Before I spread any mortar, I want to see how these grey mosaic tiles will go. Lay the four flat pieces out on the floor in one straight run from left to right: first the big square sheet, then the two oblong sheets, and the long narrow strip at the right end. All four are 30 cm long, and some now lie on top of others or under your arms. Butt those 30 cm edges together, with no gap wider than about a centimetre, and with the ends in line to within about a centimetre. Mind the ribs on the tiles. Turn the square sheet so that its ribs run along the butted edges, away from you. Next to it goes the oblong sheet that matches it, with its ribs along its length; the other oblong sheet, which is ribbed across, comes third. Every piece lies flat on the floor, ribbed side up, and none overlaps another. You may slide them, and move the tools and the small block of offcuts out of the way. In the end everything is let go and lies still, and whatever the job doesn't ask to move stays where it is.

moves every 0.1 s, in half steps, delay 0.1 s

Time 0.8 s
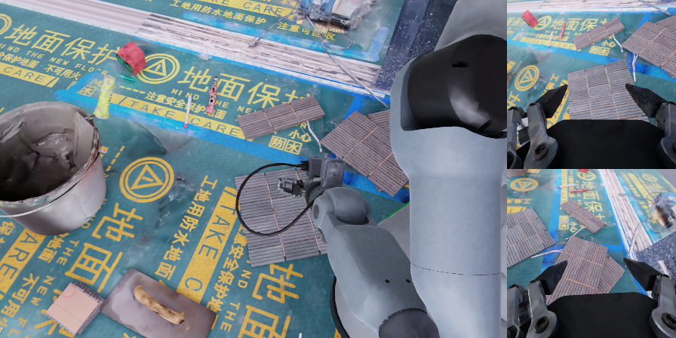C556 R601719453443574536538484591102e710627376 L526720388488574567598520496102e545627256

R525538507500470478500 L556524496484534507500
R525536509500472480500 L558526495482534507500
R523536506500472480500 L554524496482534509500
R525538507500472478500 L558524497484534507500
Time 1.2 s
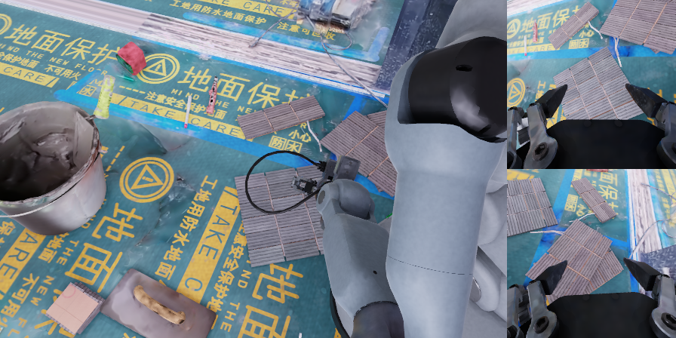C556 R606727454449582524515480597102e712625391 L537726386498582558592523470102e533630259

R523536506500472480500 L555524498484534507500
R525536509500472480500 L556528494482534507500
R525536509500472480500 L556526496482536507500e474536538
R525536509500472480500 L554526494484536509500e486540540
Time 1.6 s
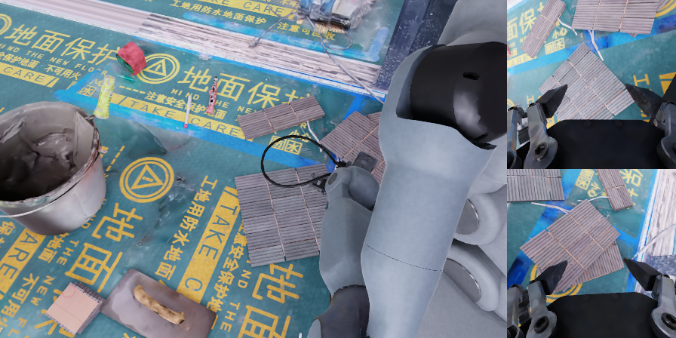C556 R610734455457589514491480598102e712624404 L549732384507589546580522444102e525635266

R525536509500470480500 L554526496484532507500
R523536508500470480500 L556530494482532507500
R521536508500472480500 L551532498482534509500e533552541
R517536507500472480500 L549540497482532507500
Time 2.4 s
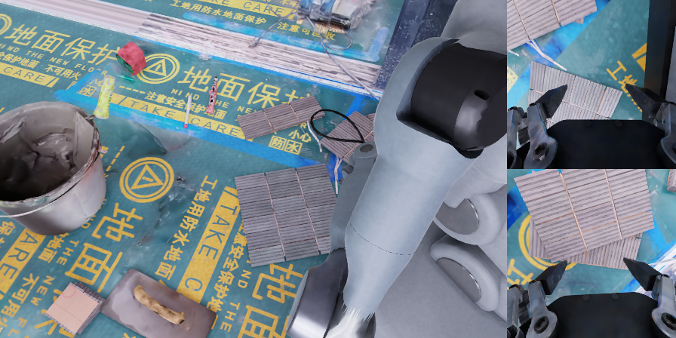C556 R618749456481598501450489586102e703629421 L565746381511598518544512411102e524651285

R498534502499476484500 L507554497485526505500
R497526504500482488500 L494540501489520506500
R499522504500488492500 L498532502493514505500e528518522
R502520500499492494500 L498528502495510505500e539516511
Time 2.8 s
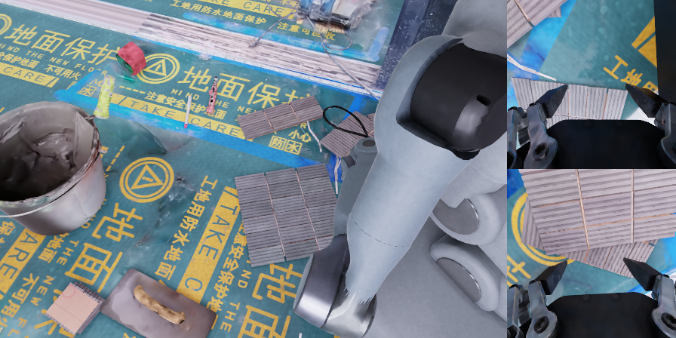C556 R619755456492600499437496577102e696634425 L566755381509599508527505404102e528657294

R502518500501494494500 L503526494494506501500
R500516500501494496500 L501522496494506501500
R498514500499494496500 L498516500496506501500
R502512502499496496500 L500514502498506502500e521508506
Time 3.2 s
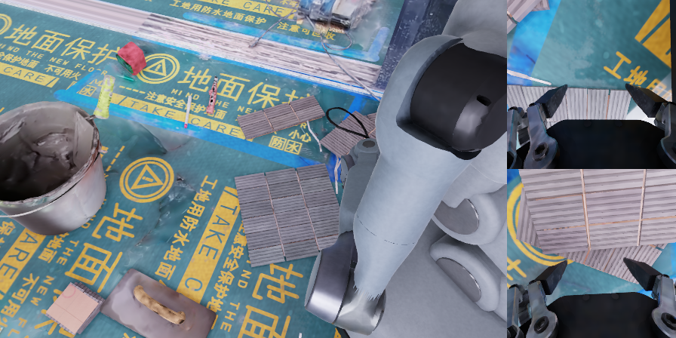C556 R619759456496600498433499574102e693637426 L566760381508600503521502402102e532660296

R500510502500496498500 L498516500498506502500e526508505
R502512500500494498500 L503516496496504501500
R500508500 L499512496
L500504500
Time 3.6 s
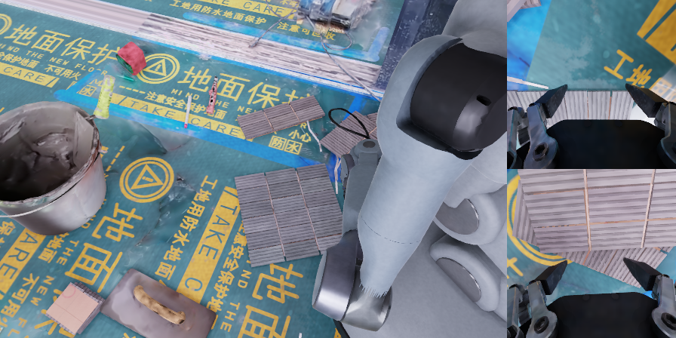C556 R619761456497600498431499572102e691638426 L566763380507600501518500402102e535661297

hold
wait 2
R500506500
R500512502
R500512502
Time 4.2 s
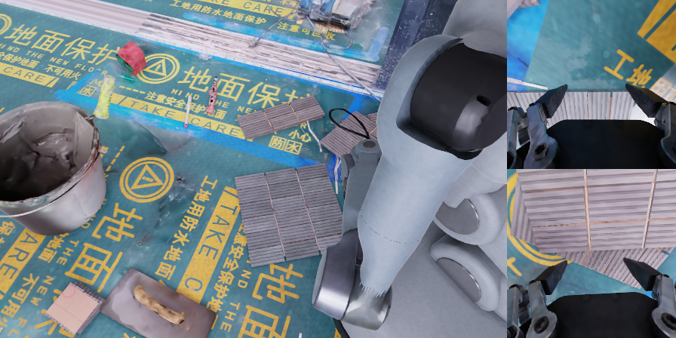C556 R619762456497600498430500572102e691638426 L566763380507600501518500402102e535661298

R500510502 L500504500
R500510500 L500508500
R500508500 L500508500
R500506500 L500506502
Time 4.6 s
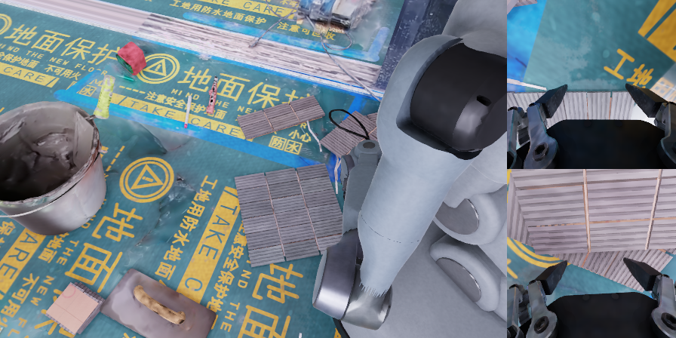C556 R619764456497600498430500572102e690639426 L566764380507600501518500402102e535661298

R500506502 L500506502
R498506502 L500506502
R500506502 L500508500
R500506500 L502508502
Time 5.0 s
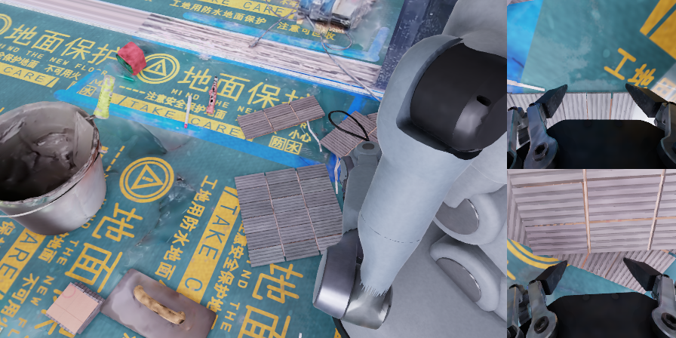C556 R619765457497600498430500572102e689640426 L566765380507600501518500402102e535661298

R500508500 L500506502
R500508500 L500506502
R500508500 L500506502e511502498
R500500500 L500500500
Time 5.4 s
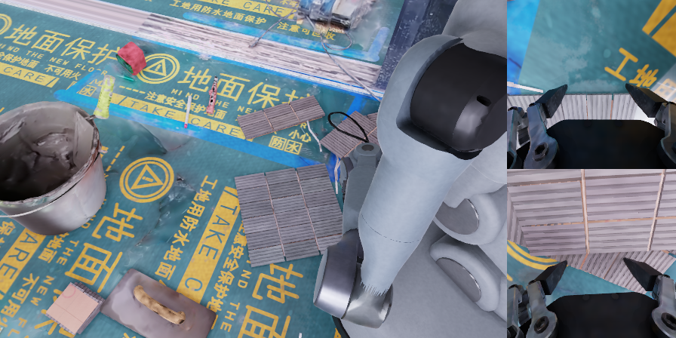C556 R618765457497600498430499572103e689640426 L565767381507600501517500402102e536661298

L500500500
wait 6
L500502498
L503506496500502500500
L502506498
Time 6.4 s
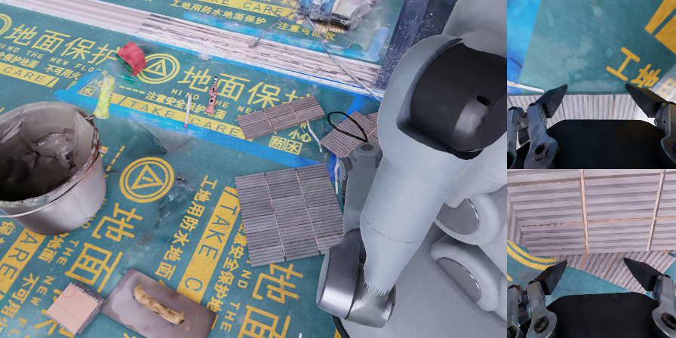C556 R618765457497600498430499572103e689640426 L565767381507600501517500402102e537661298

L502506498
L502506500
L502508500
L500500500
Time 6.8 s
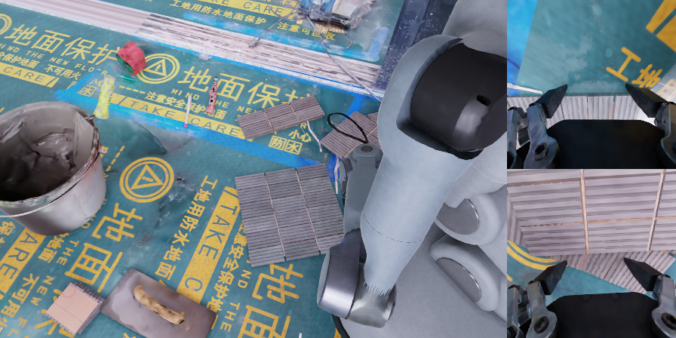C556 R618765457497600498430499572103e689640426 L566768381507600502517500401102e537661299

L500500500
hold
hold
hold
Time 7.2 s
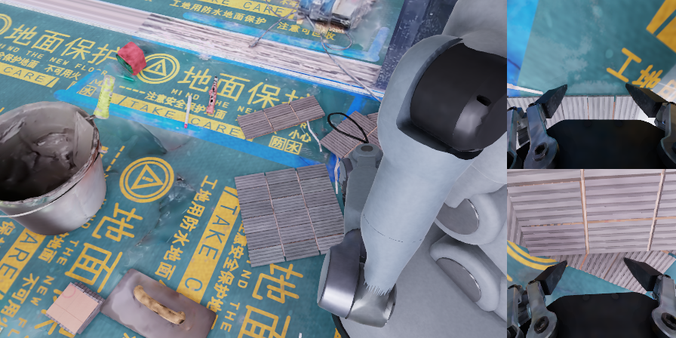C556 R618765457497600498430499572103e689640426 L566768381507600501517500401102e536661298

L498500500
L496498497
L485500495
L473500493
L465500483502508500500
L460500474502514500500
L455500467500518502500
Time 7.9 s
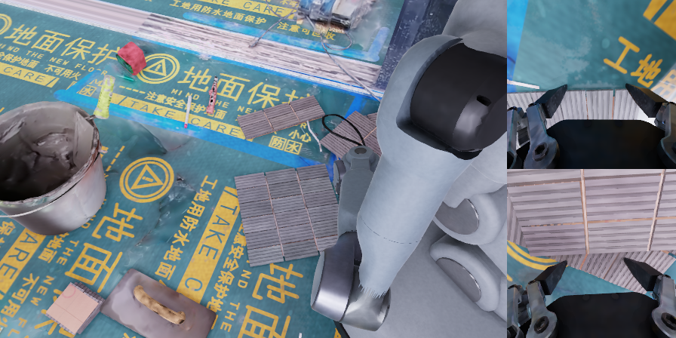C556 R618765457497600498430499572103e689640426 L561768377508600501511500401102e532659296

L453500467500520502500
L451500468500522502500
L447500469500522502500
L444500473502522502500
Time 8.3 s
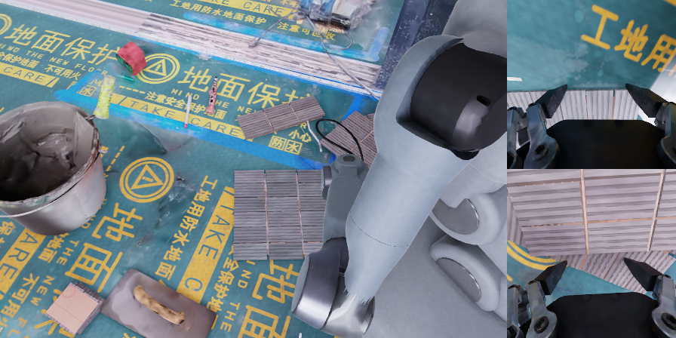C556 R618765457497600498430499572103e689640426 L553768371508600500496500400102e524655292

L444500473502522502500
L444500475500522502500
L443500479500522502500
L440500482502520502500
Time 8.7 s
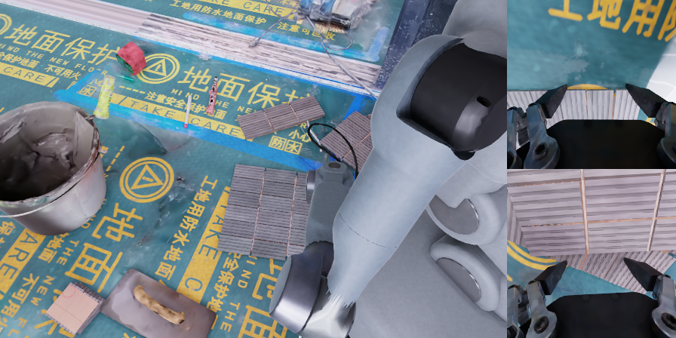C556 R618765457497600498430499572103e689640426 L543768366508600499479500402102e516651290

L440500482502520502500
L439500486500520502500
L439500490500520502500
L464498495502510502500
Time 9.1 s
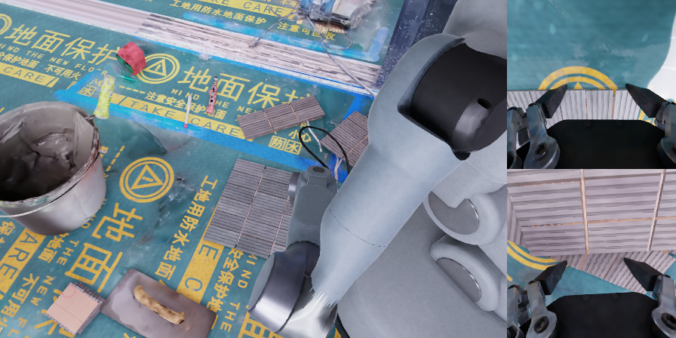C556 R618765457497600498430499572103e689640426 L533768362508600498465501406102e509647289

L491496496
L509462498
L511430496
L503448525502486498500
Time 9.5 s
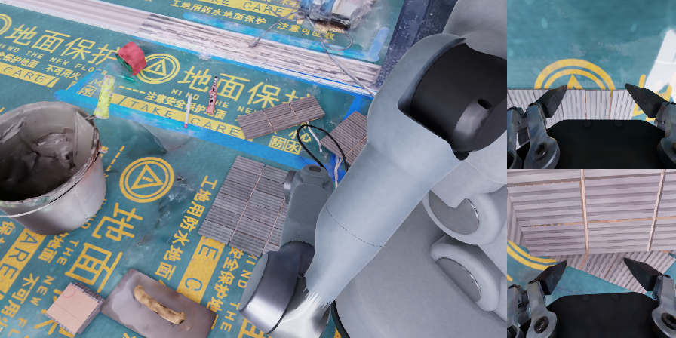C556 R618765457497600498430499572103e689640426 L532761361507600497464500407102e507645288

L500482551502470498500
L495498558502464498500
L491500559502464498500
L487500559502464498500
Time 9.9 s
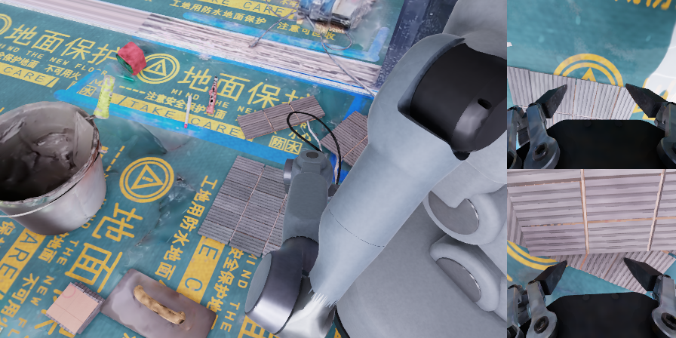C556 R618765457497600498430499572103e689640426 L532759371509600500487501401102e510648290

L489500559502464498500
L487500557500462498500
L489500557500462498500
L489500559502464498500
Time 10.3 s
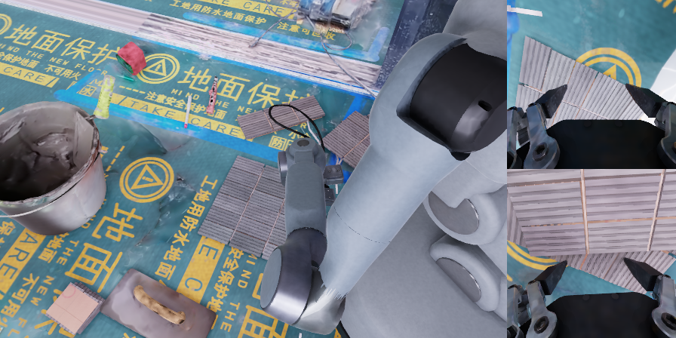C556 R618765457497600498430499572103e689640426 L530759382510599503514502401102e515653296

L491502557503464496500e514520533
L489502557502464498500e512518535
L487500559502464500500
L493500560502464498500
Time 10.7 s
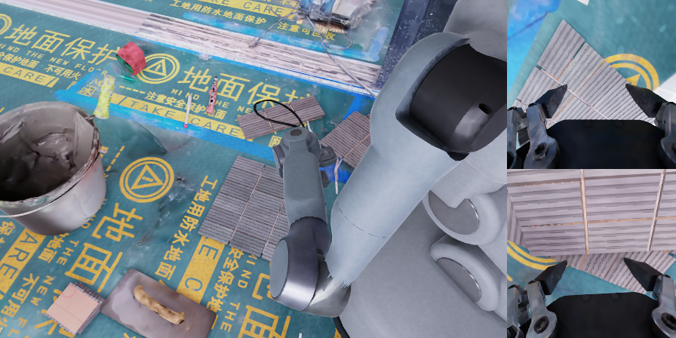C556 R618765457497600498430499572103e689640426 L529760394510599507539502408102e520658303

L491500559503464496500
L489500559503462496500
L487500559502462498500
L489500557502464498500
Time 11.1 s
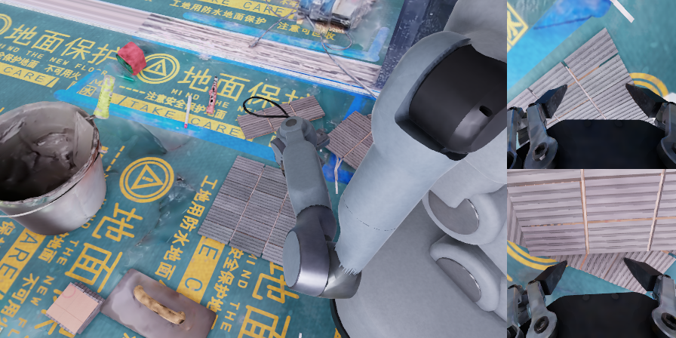C556 R618765457497600498430499572103e689640426 L528760404510599510559502420102e525662310

L489500557500464498500
L489500557500462498500e552520549
L489500559502464498500e558518550
L496500534503478496500
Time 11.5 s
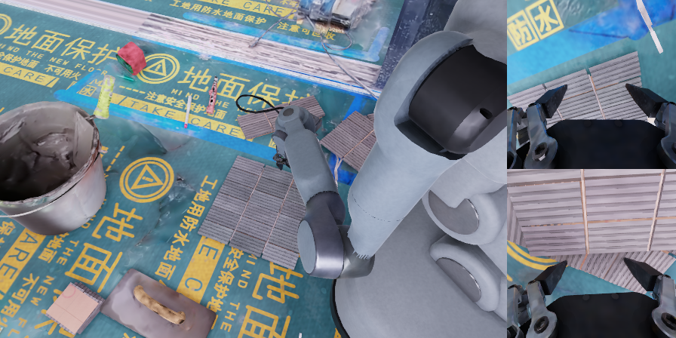C556 R618765457497600498430499572103e689640426 L527760417508599513580501440102e534666319

L491500527500480498500
L490502531500476500500
L495500538502478500500
L494500521502488500500
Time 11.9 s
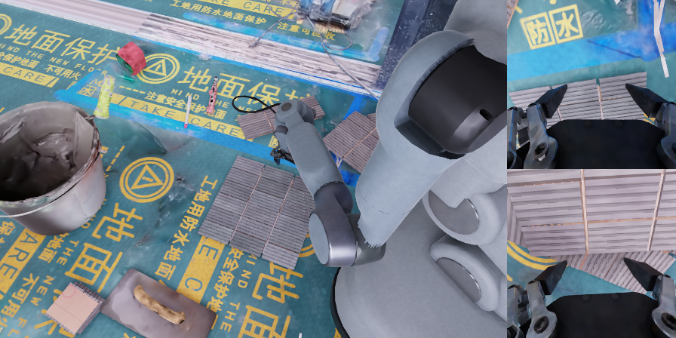C556 R618765457497600498430499572103e689640426 L526760423507599515588501452102e540667325

L495506513500490498500
L492512511500490500500
L496512511500490500500
L496510509500490500500
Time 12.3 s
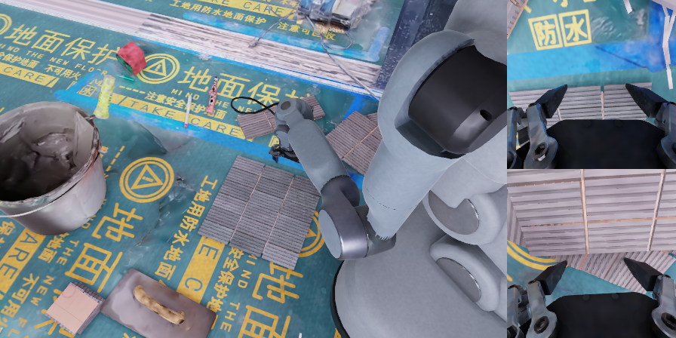C556 R618765457497600498430499572103e689640426 L525762425507599516590501457102e545668329

L496510509500490500500
L496510511500490498500
L494508509500492500500
L493504505
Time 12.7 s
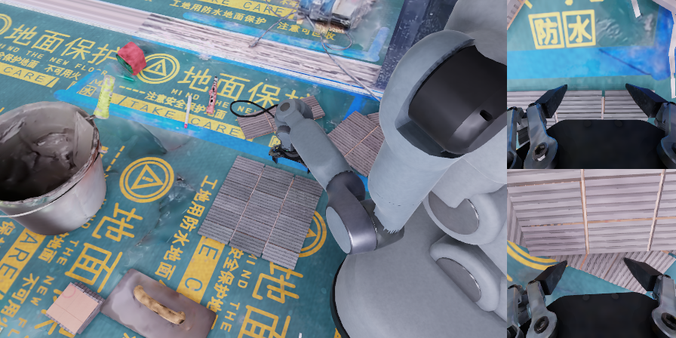C556 R618765457497600498430499572103e689640426 L525764427506599516593500463102e549668332

hold
hold
L496498501
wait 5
R500498502 L506508501502502500500
R500496502 L514516501500504500500
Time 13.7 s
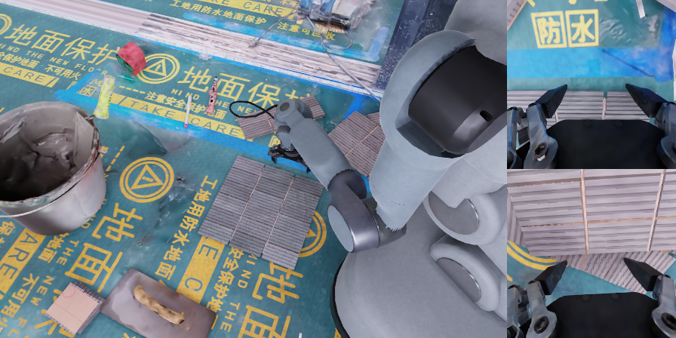C556 R618765457497600498430499572103e689640426 L524764428505598517593502464102e550668333

R489496492 L517520497
R477498481 L511518496
R465498469500504502500 L498510487
R462498462500510502500 L495506475e485500473
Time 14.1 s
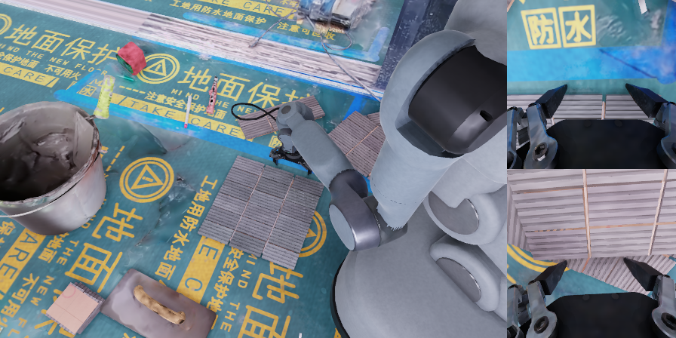C556 R617765454498600498432500573103e688642425 L526767428506598516593501462102e550668332

R456498455499510504500 L498504457498510500500e478500457
R451498450497508504500 L504504446498518502500
R450496452497508504500 L511504441496520501500
R450496454497508504500 L511506433494522501500
